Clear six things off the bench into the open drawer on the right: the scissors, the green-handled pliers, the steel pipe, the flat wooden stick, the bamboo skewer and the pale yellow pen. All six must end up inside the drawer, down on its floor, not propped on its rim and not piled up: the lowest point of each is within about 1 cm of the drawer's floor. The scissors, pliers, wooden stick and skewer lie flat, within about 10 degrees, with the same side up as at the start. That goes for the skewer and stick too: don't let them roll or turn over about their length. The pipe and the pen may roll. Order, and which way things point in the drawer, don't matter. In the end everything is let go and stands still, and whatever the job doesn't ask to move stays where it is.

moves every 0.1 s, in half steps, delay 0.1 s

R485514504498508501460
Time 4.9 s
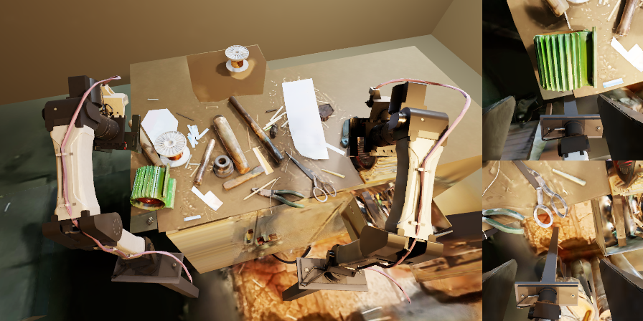C557 R587651357501586551600500499087 L410655363502589546600500497087

R467528507498518501460
R449544510496528501460
R442546507499538502470
R459530503501538502479
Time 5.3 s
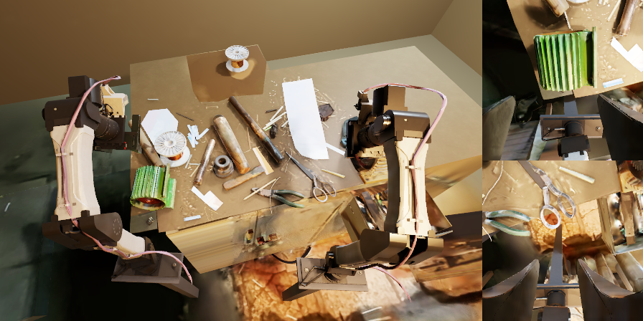C557 R580658359502588548600500494032 L410655363502589546600500497087

R462532504501542502493
R456536508502544501500
R460532507502538499500
R461534509501540502500
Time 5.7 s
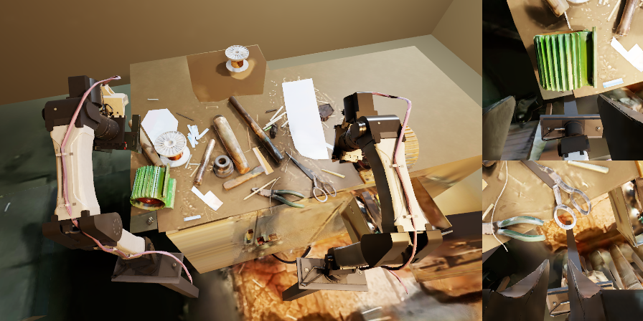C557 R571665359509589545598501479019 L410655363502589546600500497087

R456540514501544502500
R459542515500538500500
R455550516498540501500
R451550519500544500500
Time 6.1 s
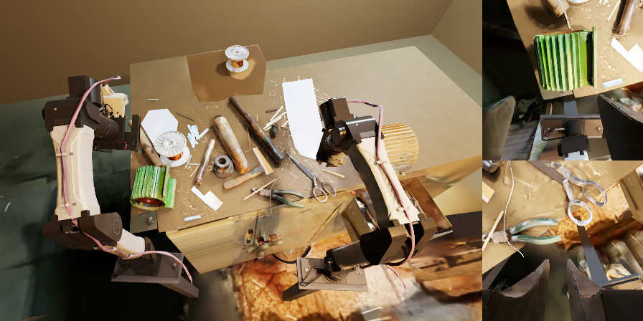C557 R563671360515590542593501464019 L410655363502589546600500497087

R457544518500540500500
R455548518501542502500
R451552519501544502500
R453548517501538502500
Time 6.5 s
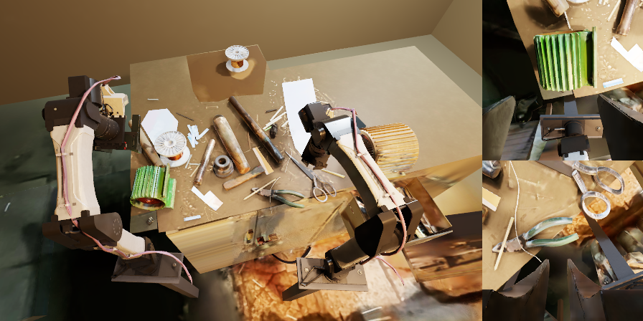C557 R555678362521591536586501448019 L410655363502589546600500497087

R449554518501538502500
R447554519502540501500
R446554517502538499500
R445558519502536499500
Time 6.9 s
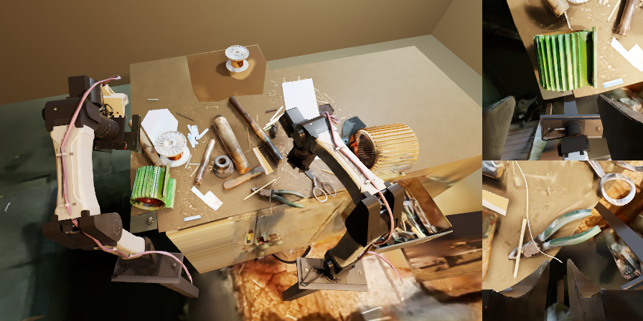C557 R546687364525592530576501435019 L410655363502589546600500497087

R444556521504536501500
R446550523505532503500
R449546524507528502500
R451540526509522502500
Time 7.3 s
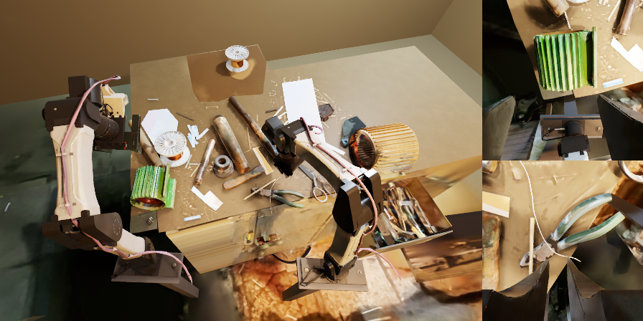C557 R538697365529593523565498424018 L410655363502589546600500497087

R453534525509518502500
R459528524509514502500
R469516523509510502500
R472510520509508502500
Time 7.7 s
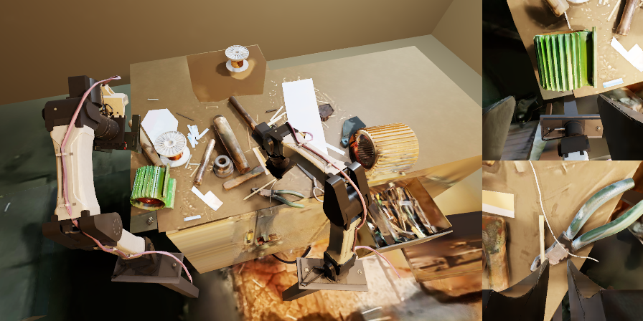C557 R532705366530593521559499420018 L410655363502589546600500497087

R474508519509506502500
R476510519507504502500
R478510518506502500500
R478510516
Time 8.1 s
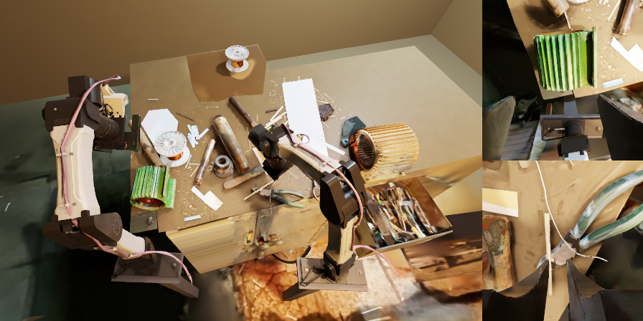C557 R530707367530593521557500418018 L410655363502589546600500497087

R476510517
R476508517506502500500
R482502517506502500500
R486498516506502500500
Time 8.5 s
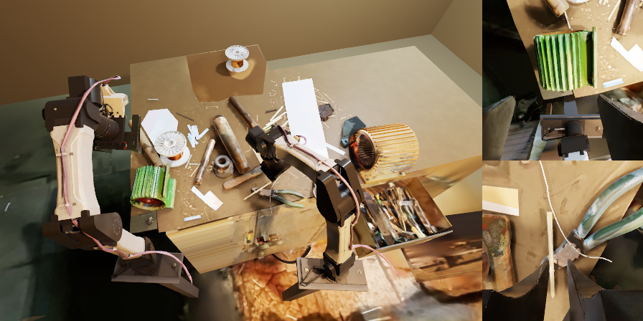C557 R528709367531593520557499418018 L410655363502589546600500497087

R488496516506500500500
R488496516506500500500
R488496516506500500500
R488496516506500500500
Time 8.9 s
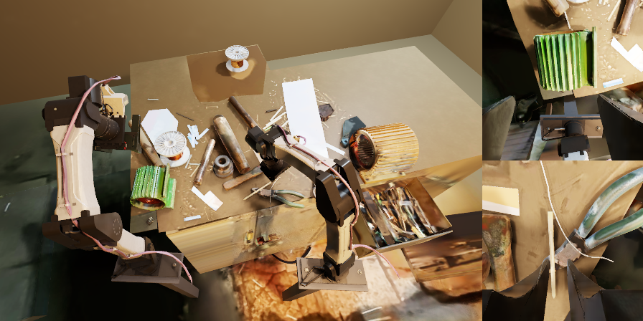C557 R527709367530593521557500418018 L410655363502589546600500497087

R491498511
R496498507
R499498504
R501498504
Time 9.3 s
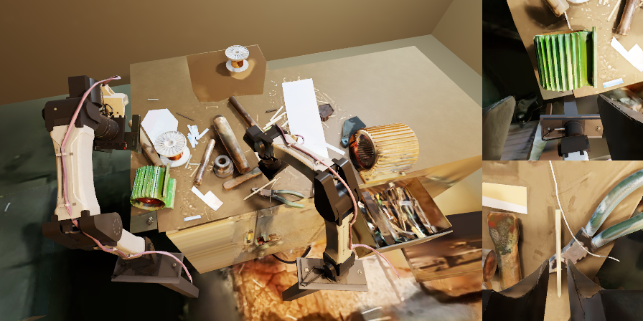C557 R526709368530593522557501418018 L410655363502589546600500497087

hold
hold
hold
R501522502
R502540501
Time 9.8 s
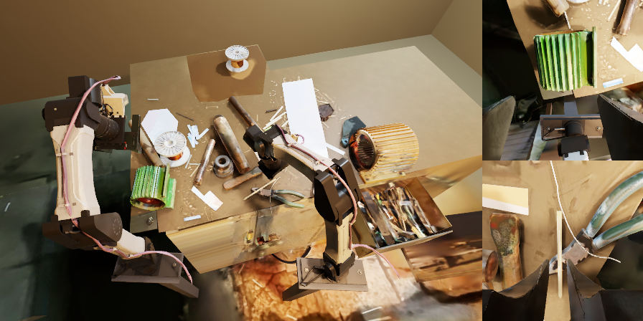C557 R526709369530592524557503418018 L410655363502589546600500497087

R509554494
R518552481490500494500
R518548481490500494500
R516540483493500496500
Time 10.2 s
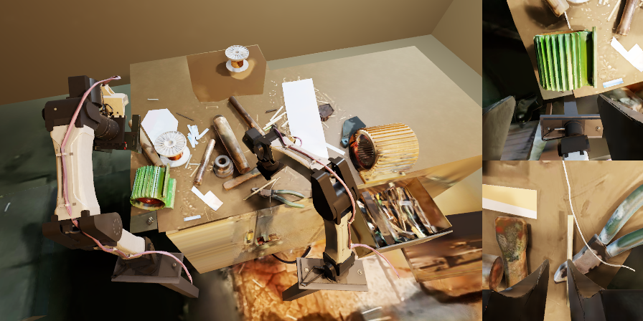C557 R524714371528592526556506418018 L410655363502589546600500497087

R516540481493500496500
R518538481492500494500
R518536481490500494500
R518534481493500496500
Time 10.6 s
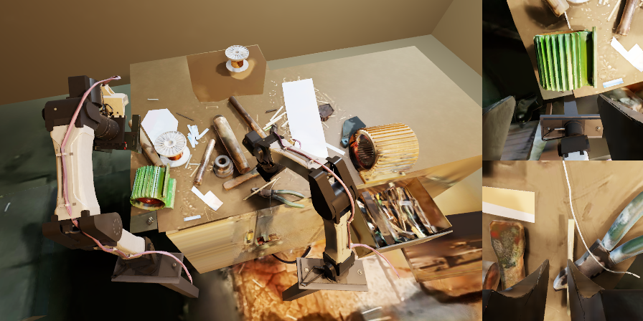C557 R524718371528592526556506418018 L410655363502589546600500497087

R516536481493500496500
R518532481493500496500
R516524481493500496500
R518520481491500496500
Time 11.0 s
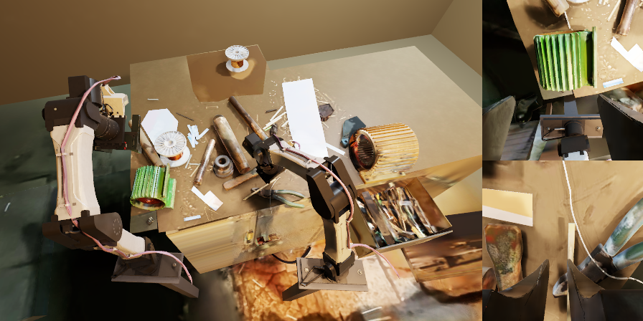C557 R524720371528592526556506418018 L410655363502589546600500497087

R516518481493500496500
R516518481493500496500
R516518481493500496500
R513512486493500496500
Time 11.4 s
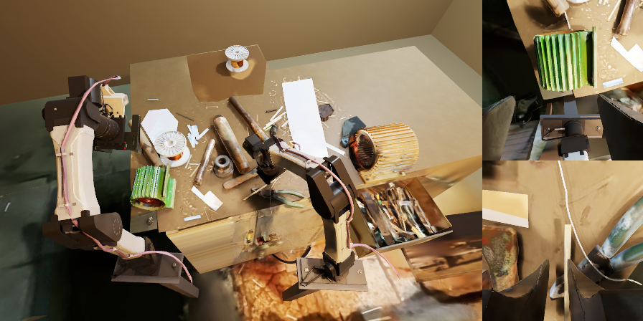C557 R525722370529592525556505418018 L410655363502589546600500497087

R509506494
R505504495
hold
hold
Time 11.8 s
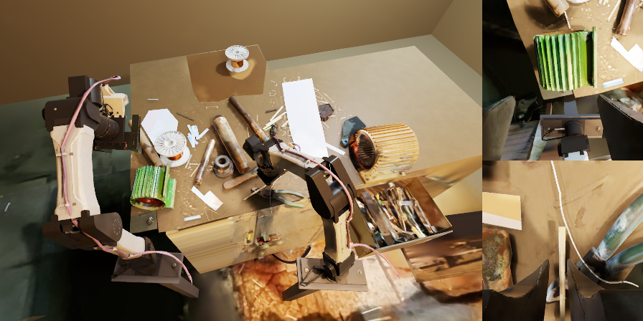C557 R525723370530592524557503418018 L410655363502589546600500497087

hold
R501500498500500500482
R501500498500500500482
R499500498500500500494
hold
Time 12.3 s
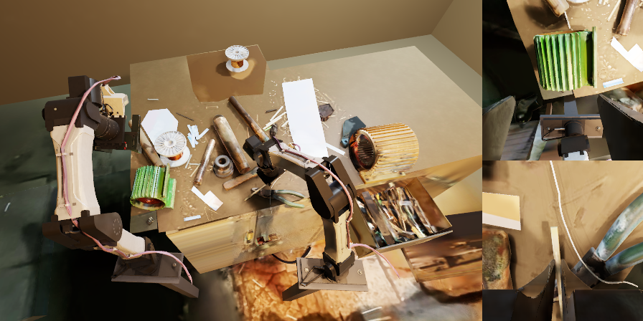C557 R526723370530592524557503418005 L410655363502589546600500497087

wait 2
R502484499
R502466499
R499438502
R490412515508500506496
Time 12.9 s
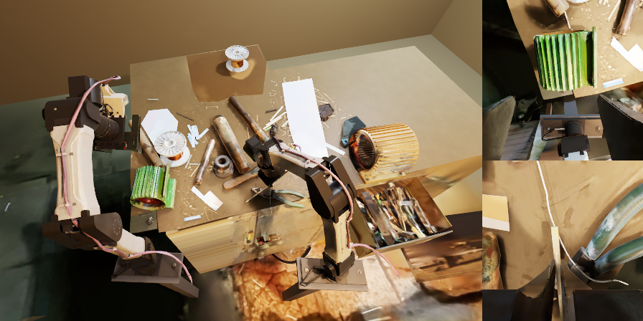C557 R528722367533592520557497418005 L410655363502589546600500497087

R481392528513500511496
R480386526516500512496
R480408526516500512496
R482434524516500512496
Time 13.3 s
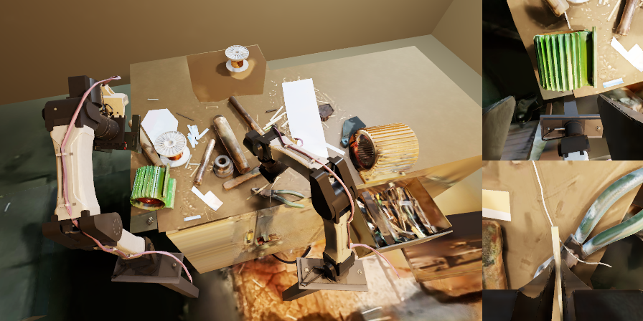C557 R528712366534592518556495418005 L410655363502589546600500497087

R485456521513500511496
R486462518511500509496
R486462518511500509496
R486462518511500509496
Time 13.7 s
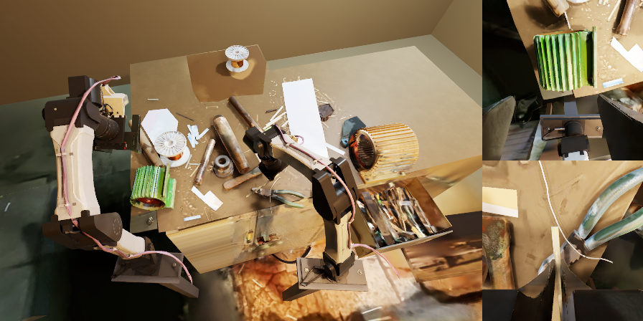C557 R527710367533592519557497418005 L410655363502589546600500497087

R489466513510500508496
R494476508507500504496
R497488505
hold
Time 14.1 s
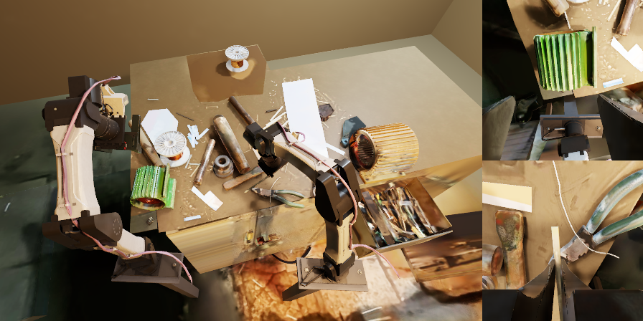C557 R526705369530592524557503418005 L410655363502589546600500497087

hold
hold
R526504489
R552508478
R579514464499502496496
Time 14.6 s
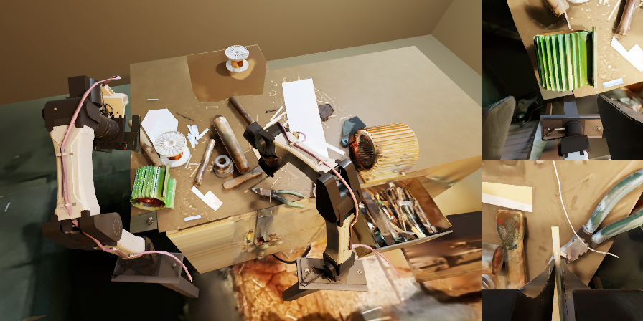C557 R527705369530592524556504417005 L410655363502589546600500497087

R591518461
R585522462497502495496
R587524462494500493496
R587526462494500493496
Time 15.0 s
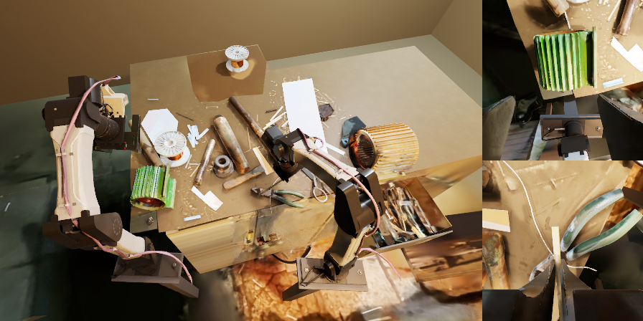C557 R540705364530592525554505416005 L410655363502589546600500497087

R585526460494500493496
R585524460494498493496
R587524462494498493496
R585524462494498493496
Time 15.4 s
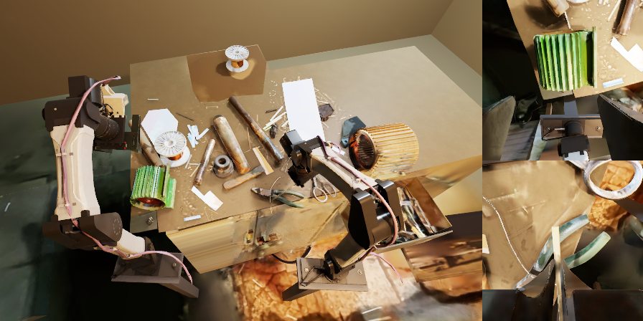C557 R553707360531592524551506414005 L410655363502589546600500497087

R585526462493498496496
R587528462493498496496
R583528461491498496496
R578528460491496496496
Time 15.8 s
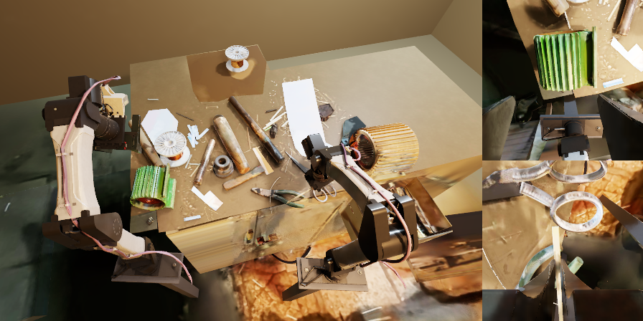C557 R568707356533591525548506413005 L410655363502589546600500497087

R579528462489496499496
R576528461490496501496
R577528463490496501496
R575530463490494501496
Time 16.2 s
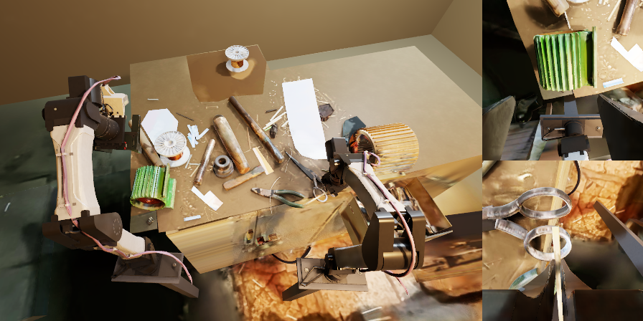C557 R582708353534591524545506411005 L410655363502589546600500497087

R571530464488494503496
R571532464488494503496
R572532466490492503496
R568532467491492505496
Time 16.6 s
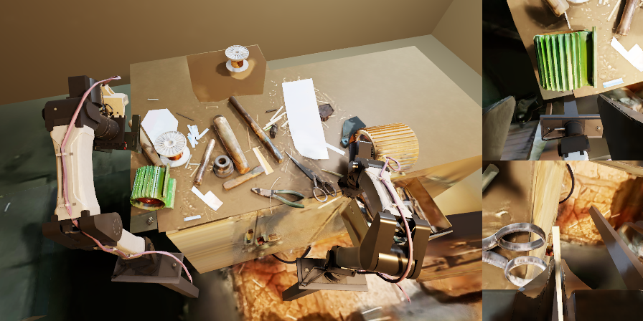C557 R596710350536591522542505410005 L410655363502589546600500497087

R566534468489492505496
R566538470489492505496
R565542472489492505496
R565546472488492508496
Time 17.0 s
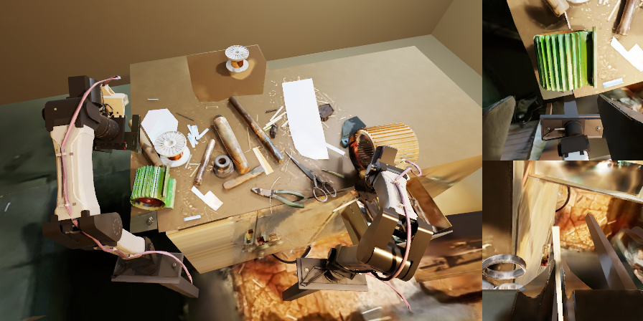C557 R610711347537590522540505409005 L410655363502589546600500497087

R566544476489492507496
R564540483492492508496
R568534490493492506496
R575530494497492505496
